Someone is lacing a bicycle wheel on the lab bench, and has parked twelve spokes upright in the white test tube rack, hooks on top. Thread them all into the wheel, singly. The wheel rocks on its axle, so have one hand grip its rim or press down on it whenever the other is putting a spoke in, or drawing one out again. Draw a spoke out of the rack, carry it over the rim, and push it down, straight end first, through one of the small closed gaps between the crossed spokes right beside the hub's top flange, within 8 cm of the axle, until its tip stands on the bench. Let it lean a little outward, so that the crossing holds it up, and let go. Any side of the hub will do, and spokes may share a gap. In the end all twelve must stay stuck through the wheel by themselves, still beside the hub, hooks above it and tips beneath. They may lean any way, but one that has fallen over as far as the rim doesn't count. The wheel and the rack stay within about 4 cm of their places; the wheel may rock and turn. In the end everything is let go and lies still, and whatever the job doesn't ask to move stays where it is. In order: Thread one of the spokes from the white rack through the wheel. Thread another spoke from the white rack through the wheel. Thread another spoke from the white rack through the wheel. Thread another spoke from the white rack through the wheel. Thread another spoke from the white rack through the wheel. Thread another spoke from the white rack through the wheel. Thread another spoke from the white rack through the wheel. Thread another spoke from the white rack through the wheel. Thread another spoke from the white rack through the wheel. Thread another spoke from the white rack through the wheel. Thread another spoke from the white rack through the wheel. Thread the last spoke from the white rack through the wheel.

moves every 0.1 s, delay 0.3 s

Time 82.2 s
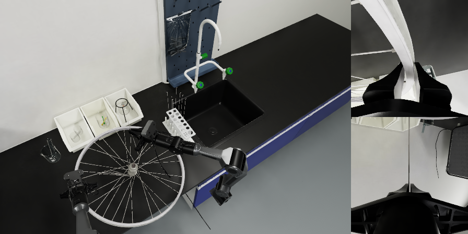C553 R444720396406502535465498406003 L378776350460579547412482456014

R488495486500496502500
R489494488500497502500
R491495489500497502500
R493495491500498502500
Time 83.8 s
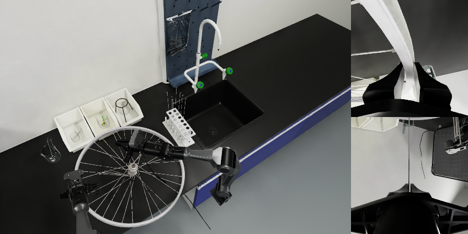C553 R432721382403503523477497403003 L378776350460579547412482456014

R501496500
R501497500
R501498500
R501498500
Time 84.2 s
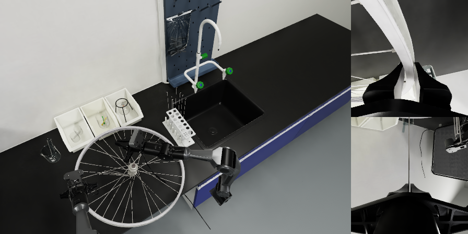C553 R432721382403501523477497403003 L378776350460579547412482456014

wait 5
R499508499
R498518499500499501500
R495532498
R492545497499498500500
R492539498
R490542498499499499500
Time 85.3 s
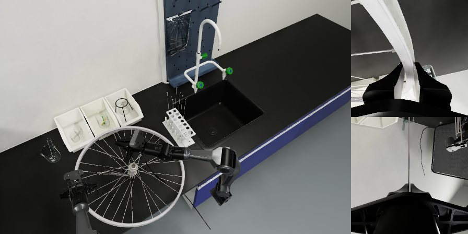C553 R432721382403499523478497403003 L378776350460579547412482456014

R490543498499499500500
R492536498
R491539500498499498500
R491539500497500496500
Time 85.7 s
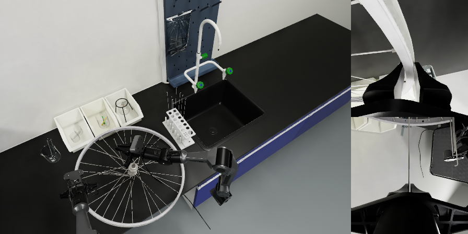C553 R430732382402497521479497402003 L378776350460579547412482456014

R492535500497500496500
R493534500497500494500
R493529500496500493500
R494526501496500493500
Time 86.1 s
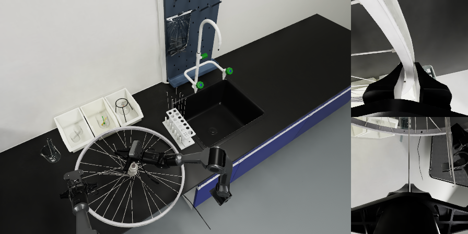C553 R427742382402498520480497402003 L378776350460579547412482456014

R495523501496500493500
R496520500496500494500
R496517500497500494500
R496517500497501494500
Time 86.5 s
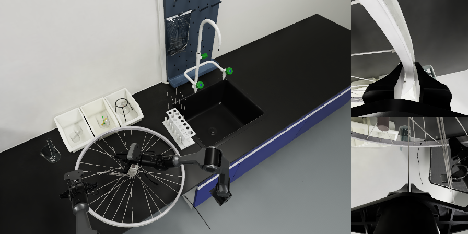C553 R425750382402504520480496402003 L378776350460579547412482456014

R497518500497501494500
R497517500497500495500
R497516499497500495500
R498513499498500496500
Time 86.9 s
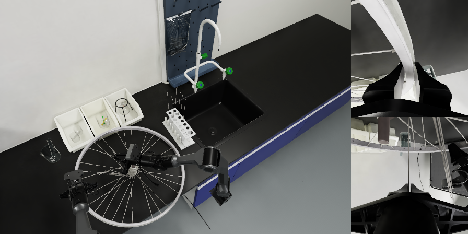C553 R424753382402508520479495402003 L378776350460579547412482456014

R499510499498500497500
R500508499498500497500
R500507499
R500507499
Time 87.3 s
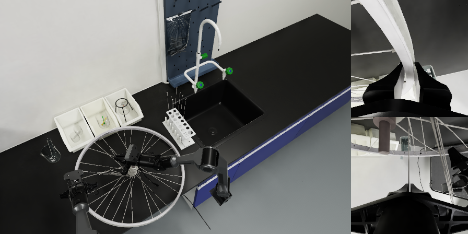C553 R423756382403511520479495402003 L378776350460579547412482456014

R500507499
R500506499
R500506499
R500505499
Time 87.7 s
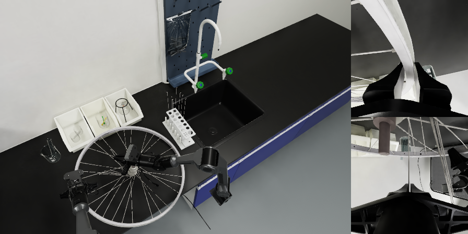C553 R423756382403512520479494402003 L378776350460579547412482456014

R500503499
R500503499
R500502499
R500502499
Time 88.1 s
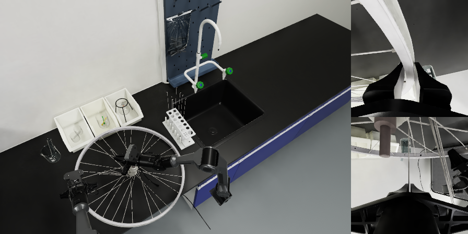C553 R423757382403513520479494403003 L378776350460579547412482456014

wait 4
R500501500500500500539
R500502501500500500539
R501499501501500500525
R501496502501501501506
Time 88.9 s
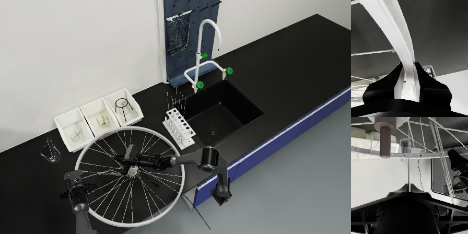C553 R423757382403513520479493403010 L378776350460579547412482456014

R501495502
R501495502
R501495501
R513492498502500503500
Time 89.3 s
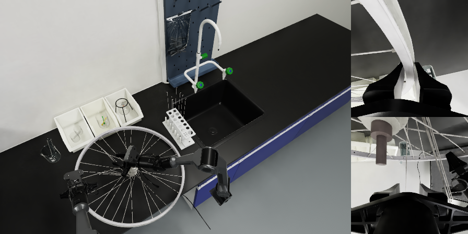C553 R423759381403515520479493402041 L378776350460579547412482456014

R526489496503500504500
R535486497503500506500
R538484499504501507500
R539487510503504506500
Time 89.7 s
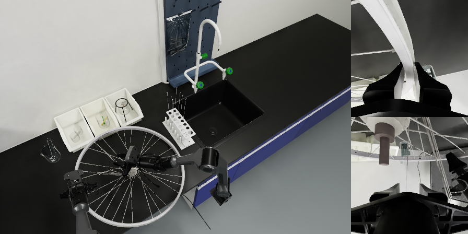C553 R425759381403515520479494402041 L378776350460579547412482456014

R538492518503506504500
R535496523502507503500
R533499527502508502500
R532501530502509501500
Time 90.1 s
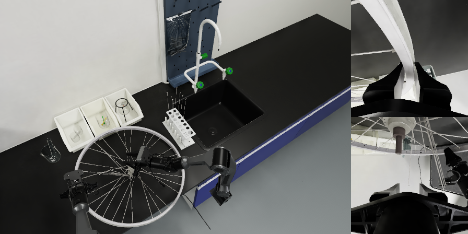C553 R438754381403508522477496403041 L378776350460579547412482456014

R531502531501509500500
R530503531501510500500
R530504531501510500500
R530505530501510500500
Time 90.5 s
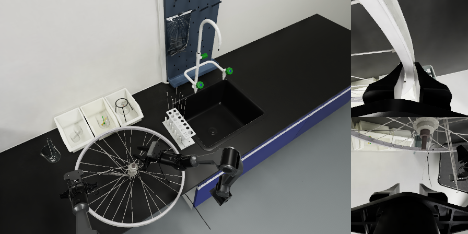C553 R451753392406505533467497406041 L378776350460579547412482456014

R530505531501510500500
R530506532501511500500
R529506531501511500500
R529506531501511499500
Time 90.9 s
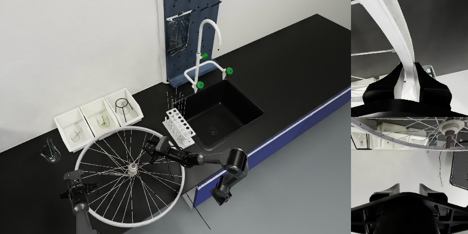C553 R461752400409504542458498409041 L378776350460579547412482456014

R530507532501512499500
R530507531501512499500
R530508531500512499500
R531507532500512500500
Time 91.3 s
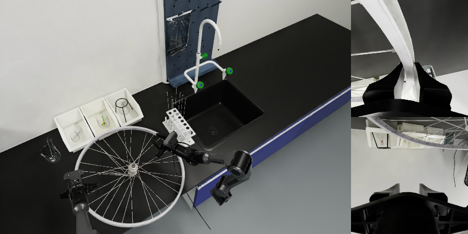C553 R472752410416503554446498416041 L378776350460579547412482456014

R530508532500512500500
R530508532500512500500
R530508532500512499500
R529507531499512499500
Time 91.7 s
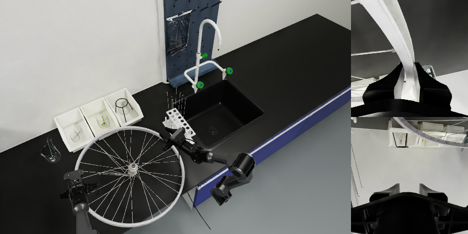C553 R483752420424501565435499424041 L378776350460579547412482456014

R529507531499512499500
R530508531500512499500
R530508532500512499500
R528509533499512499500
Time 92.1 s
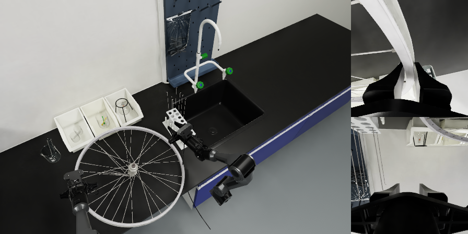C553 R494752431435500576424499435041 L378776350460579547412482456014

R526512536498511499500
R524511536499511499500
R518509538499509499500
R512507537499507499500
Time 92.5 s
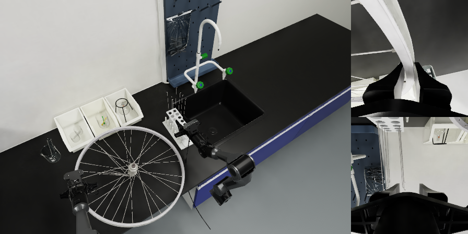C553 R506752441448498585415498448041 L378776350460579547412482456014

R506507529499505499500
R498507525
R493507523
R492507522
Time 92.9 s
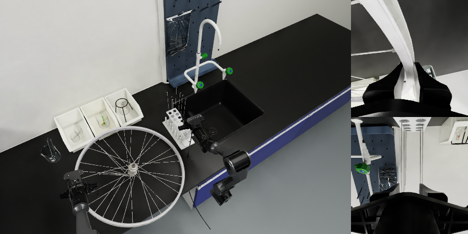C553 R512752452457498590410498457041 L378776350460579547412482456014

R493507517
R493508515
R493508513
R493508513
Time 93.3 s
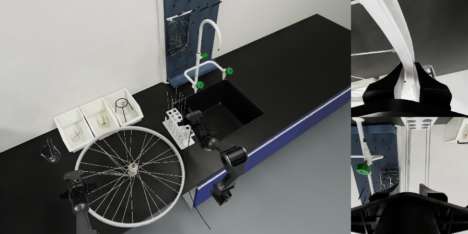C553 R511752457458498591409498458041 L378776350460579547412482456014

R493508513
R494508513
R494508512
R495508509
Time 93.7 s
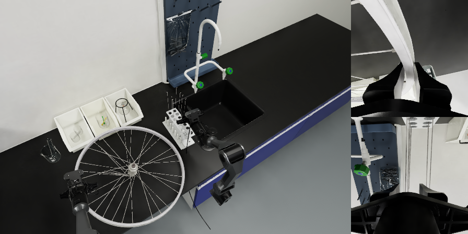C553 R510752460458497591409498458041 L378776350460579547412482456014

R495509507
R496509505
R497508505
R497507504
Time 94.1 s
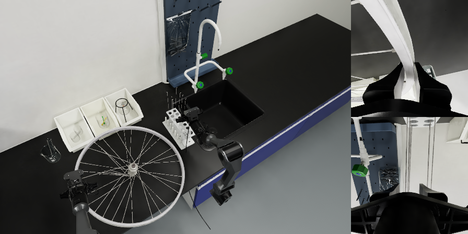C553 R509752462458497591409499458041 L378776350460579547412482456014

R497508504
R497507503
R498504502
hold
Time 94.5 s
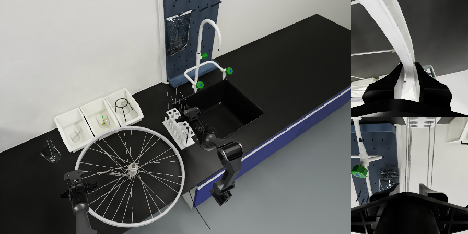C553 R509753463458498591409499457041 L378776350460579547412482456014

hold
hold
hold
R500500500500501501495
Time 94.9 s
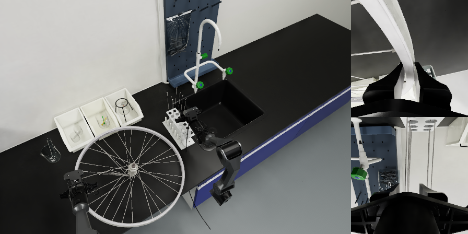C553 R508754463457500590410499457041 L378776350460579547412482456014

R500500500500501500495
R500499500500501500490
R501499500500501500490
R501499500501500500490
R500499500501500500490
R499499499501500500490
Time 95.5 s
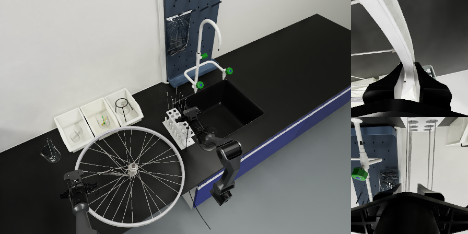C553 R509754464458500591409498458029 L378776350460579547412482456014

R499499499501500500490
R500499500500500500491
R500500500500500500493
R500500500500500500495
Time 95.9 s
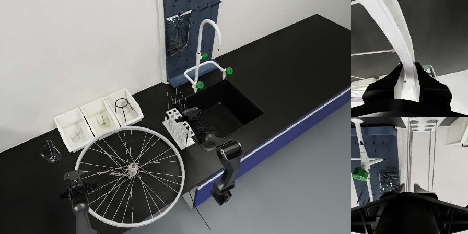C553 R509754464458500591409499458016 L378776350460579547412482456014

R500500500500500500495
hold
hold
hold
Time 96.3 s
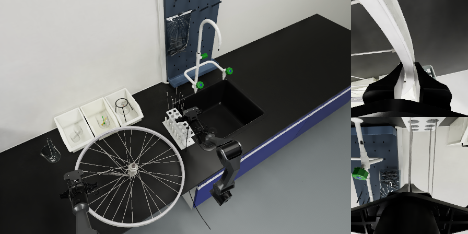C553 R509754464458499591409499458004 L378776350460579547412482456014

hold
R499487499500499500505
R498474498
R498455498
R499441497
R500438496
R501440496
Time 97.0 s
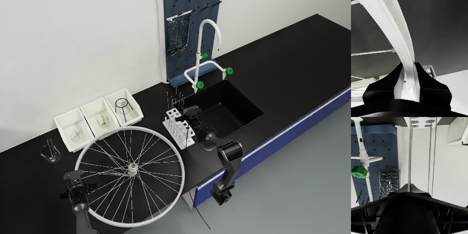C553 R508748464458500591409499458003 L378776350460579547412482456014

R496453491499498499500
R492464486499496499500
R484474478499494499500
R478478473499492499500
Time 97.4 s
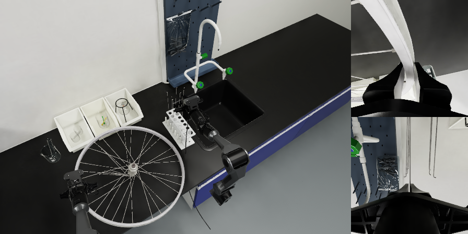C553 R508727464457498590410499457003 L378776350460579547412482456014

R476480471499491500500
R475485469499491500500
R473489468499490500500
R472492468499490499500
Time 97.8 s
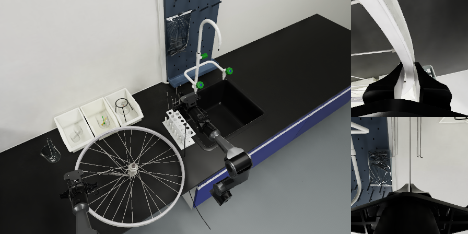C553 R502720457451499587413500451003 L378776350460579547412482456014

R472496469499490500500
R471498468499489500500
R472500469499490500500
R472503469499489499500
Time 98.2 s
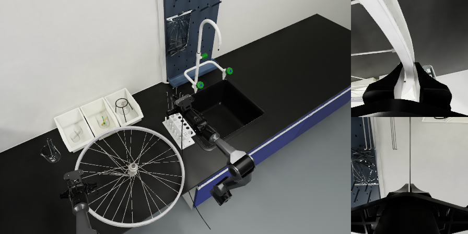C553 R492717447441499581419500441003 L378776350460579547412482456014

R471506468499489498500
R472507469498489499500
R471507469498489498500
R471507469498489498500
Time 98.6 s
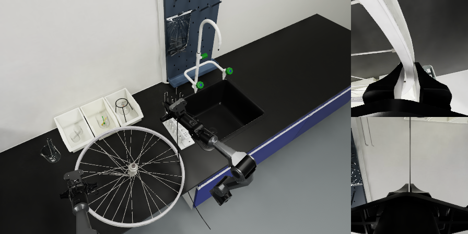C553 R481715435430498571429499430003 L378776350460579547412482456014

R471507469498490498500
R470507470498490499500
R469507470498490499500
R469507472498490499500
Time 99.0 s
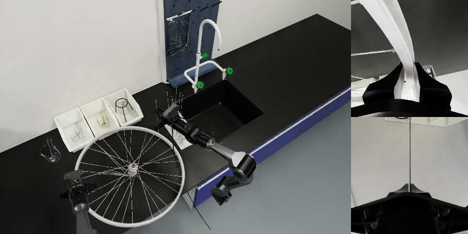C553 R472716425422499563437499422003 L378776350460579547412482456014

R469505472499490499500
R468504471499490499500
R469503471500490500500
R469503470500490500500
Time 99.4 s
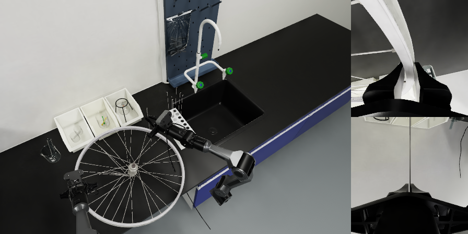C553 R462717414415500553447498415003 L378776350460579547412482456014

R469502470499490500500
R469501471500491500500
R469501470500491500500
R471501471500492500500
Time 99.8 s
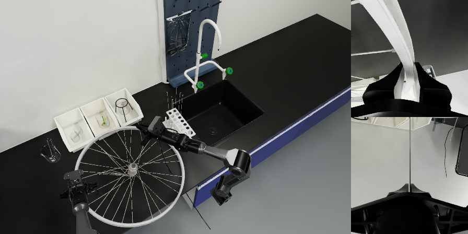C553 R451719402409501541459498409003 L378776350460579547412482456014

R475500475499493501500
R481499481499494501500
R485498485499495501500
R487497487500496501500
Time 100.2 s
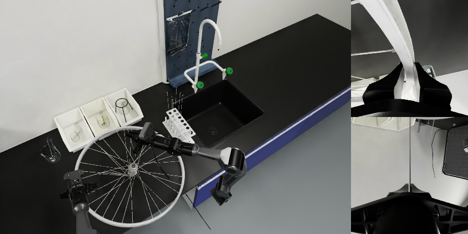C553 R441720391405502531469498405003 L378776350460579547412482456014

R489496488500497501500
R491497490
R493497492500498501500
R494497494
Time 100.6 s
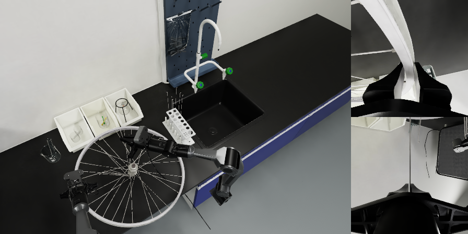C553 R436720387404502526473497404003 L378776350460579547412482456014

R495496494500498501500
R495495494
R495495494
R497496496
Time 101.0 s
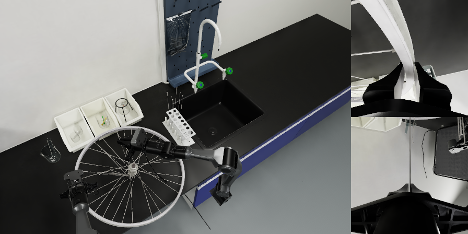C553 R433721384403502524476497403003 L378776350460579547412482456014

R499496499
R501495500
R501495500
R501495500
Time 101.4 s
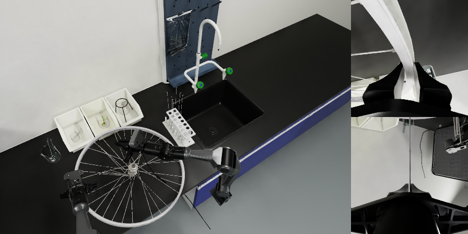C553 R432721382403502523477497403003 L378776350460579547412482456014

R501495500
R501496500
R501497500
R501498500
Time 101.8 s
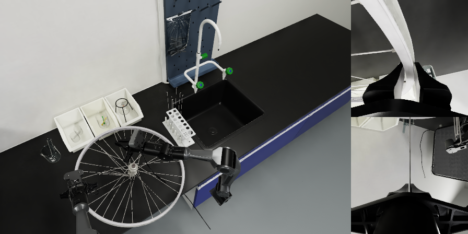C553 R432721382403502523477497403003 L378776350460579547412482456014

R501498500
R501498500
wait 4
R499509500500499500500
R496518499
R493531499
R490543499500499499500
R491538499
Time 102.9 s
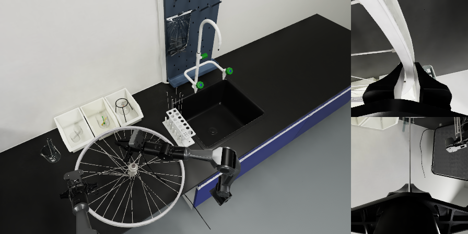C553 R432720382403501523477497403003 L378776350460579547412482456014

R490540498500498499500
R490541498
R492533498
R492536498499499499500
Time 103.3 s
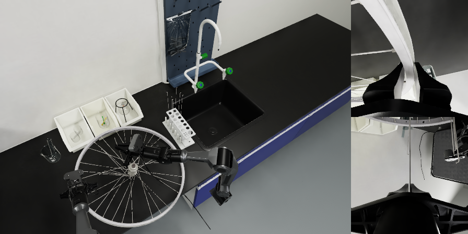C553 R430730382403501522478497403003 L378776350460579547412482456014

R492535498498499498500
R493532498498499498500
R493530500497499495500
R494526500497500494500
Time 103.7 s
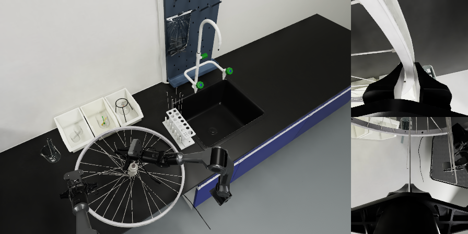C553 R426742382402501521479497402003 L378776350460579547412482456014

R495524500497500494500
R496521500497500494500
R496517500497500495500
R497514500497500495500
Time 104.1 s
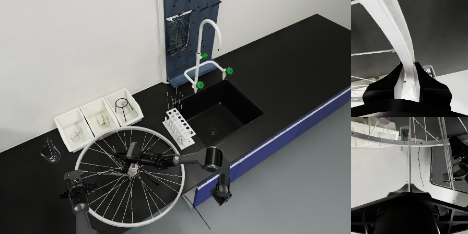C553 R425750382402506521479496402003 L378776350460579547412482456014

R497513500497500496500
R497513500497500496500
R497514500497500496500
R498513500498500496500
